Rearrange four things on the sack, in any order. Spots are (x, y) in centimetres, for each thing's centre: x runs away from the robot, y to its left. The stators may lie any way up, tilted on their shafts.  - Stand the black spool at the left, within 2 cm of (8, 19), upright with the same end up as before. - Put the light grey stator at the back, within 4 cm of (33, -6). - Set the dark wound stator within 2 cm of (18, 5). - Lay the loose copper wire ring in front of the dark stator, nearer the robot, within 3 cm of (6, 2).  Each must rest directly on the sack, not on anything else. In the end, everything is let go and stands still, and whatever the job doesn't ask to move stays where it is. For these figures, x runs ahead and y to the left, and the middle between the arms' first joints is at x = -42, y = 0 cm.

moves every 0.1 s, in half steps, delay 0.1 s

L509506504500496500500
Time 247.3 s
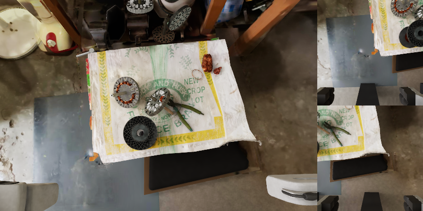C578 R575608234497600503600502502078e578524117 L425611228501600499600499503079e428523114

L521512508500490500500
L551530521502476498500
L580548530502464498500
L614572544501450496496
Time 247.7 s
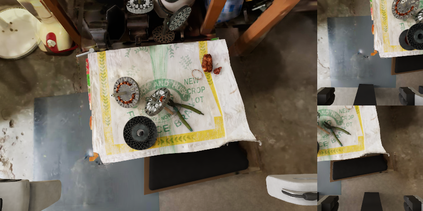C578 R575608234497600503600502502078e578524117 L428612229501600501600499509078e429523115

L635592550499442496500
L646602556499436494495
L649606559497432493500
L648604563498430491500
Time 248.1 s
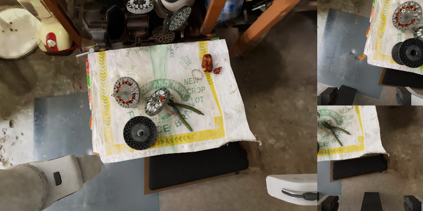C578 R575608234497600503600502502078e578524117 L446622235501600505593497537071e431520126

L650600567498430491500
L651600570498430489500
L651600571498430489500
L645600572500432492495
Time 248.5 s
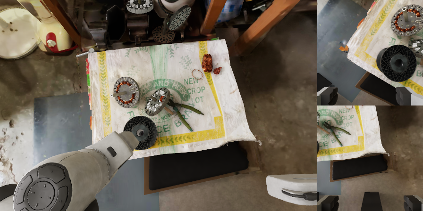C578 R575608234497600503600502502078e578524117 L468635242502600507574494567071e435518147

L642600574500432492495
L633594570498438491495
L626590562498442489500
L606578552498454491500
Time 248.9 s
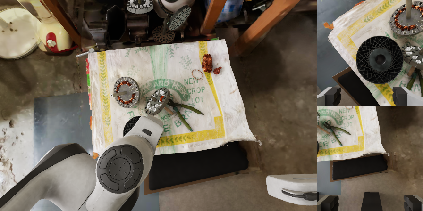C578 R575608234497600503600502502078e578524117 L488646251501600510547491588063e437522170

L587566544499462494500
L562550535501472496500
L543536527500480498500
L527524520502488498500
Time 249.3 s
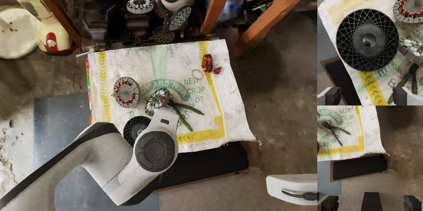C578 R575608234497600503600502502078e578524117 L500655256503600509529490595063e441528184

L514516513502494500500
L506512509
L505512505
L505512505
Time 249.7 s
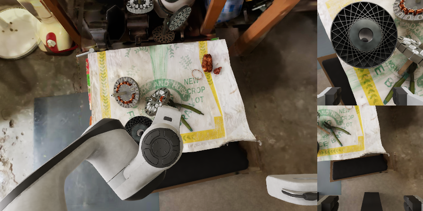C578 R575608234497600503600502502078e578524117 L502656258503600510525490596063e442530186

L505512503
L507512504
L505510503
L504506503
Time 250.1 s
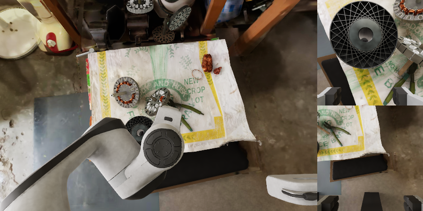C578 R575608234497600503600502502078e578524117 L502656258502599510525490596063e443530187

L502504502
hold
hold
hold
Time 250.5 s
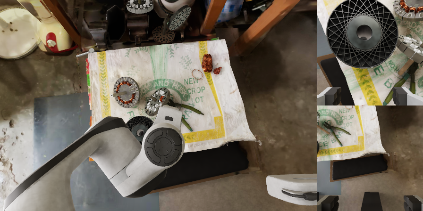C578 R575608234497600503600502502078e578524117 L503657258502599510525490596063e443531188

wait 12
L498506498
L496514497
L496536497
L495558495
L495570495
L495576495
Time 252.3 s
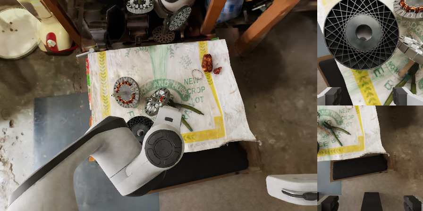C578 R575608234497600503600502502078e578524117 L502660258502599511525489596063e444532189

L485560501
L474542507
L465522513
L458510516
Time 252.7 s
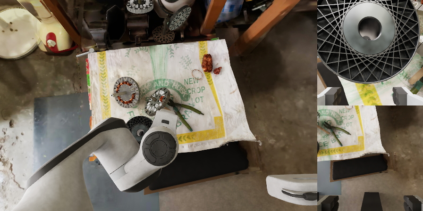C578 R575608234497600503600502502078e578524117 L500668258502599510524490596063e445535194

L443506517
L427506518
L413506517498506498500
L401504517498506500500
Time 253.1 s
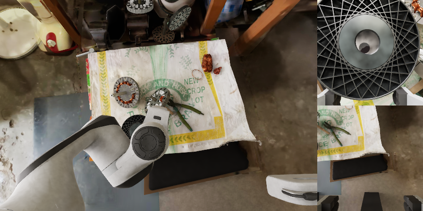C578 R575608234497600503600502502078e578524117 L494669261502599511523489597063e443536195

L397502516498506500500
L397498514
L406496511
L413494509
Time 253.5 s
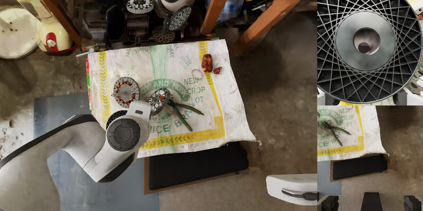C578 R575608234497600503600502502078e578524117 L480670265502599511524489596063e437535196

L427494506
L438494502
L454496497
L462496494
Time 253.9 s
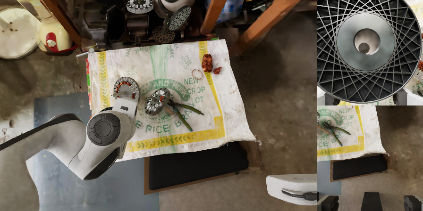C578 R575608234497600503600502502078e578524117 L470670268501599511525489596063e433535196

L475496493
L482496490
L486496489
L486496489
